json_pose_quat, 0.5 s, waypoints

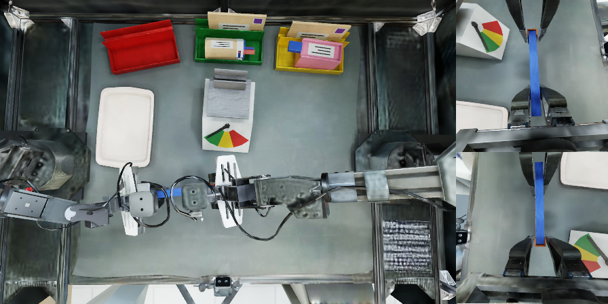R -57 30 81, -6 50 -87, 99 11 0, 23. L -71 149 60, 7 -64 -77, -99 -11 0, 17. Camera -10 -1 705, 7 -2 -100, 0 -100 2
{"right": {"position": [-0.057, 0.030, 0.081], "rotation": [0.195, -0.645, -0.719, -0.171], "gripper": 0.023}, "left": {"position": [-0.071, 0.149, 0.060], "rotation": [0.230, 0.701, -0.625, 0.254], "gripper": 0.017}}

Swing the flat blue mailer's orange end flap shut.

{"right": {"position": [-0.058, 0.032, 0.082], "rotation": [0.197, -0.644, -0.719, -0.173], "gripper": 0.042}, "left": {"position": [-0.070, 0.148, 0.060], "rotation": [0.229, 0.704, -0.622, 0.256], "gripper": 0.000}}
